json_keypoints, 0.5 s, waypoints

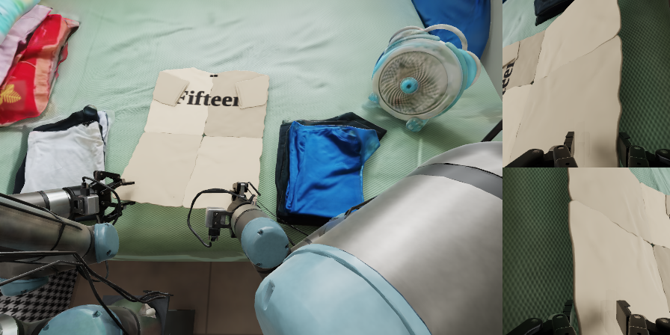R 316 62 73, 53 27 -80, 85 -13 52, 50. L 343 355 73, 45 -49 -75, -86 -2 -51, 50. Camera 60 -10 802, 44 3 -90, 1 -100 -3
{"right": {"points": [252.6, 29.4, 169.6, 286.7, 66.5, 55.2, 346.1, 57.6, 91.6]}, "left": {"points": [289.0, 413.3, 162.2, 313.4, 354.0, 55.0, 373.2, 355.1, 90.5]}}

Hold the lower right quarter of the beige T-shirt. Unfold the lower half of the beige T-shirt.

{"right": {"points": [246.1, 28.1, 126.6, 280.2, 65.0, 12.1, 339.4, 56.3, 48.3]}, "left": {"points": [282.0, 414.4, 122.1, 306.3, 355.0, 14.9, 366.2, 356.2, 50.4]}}
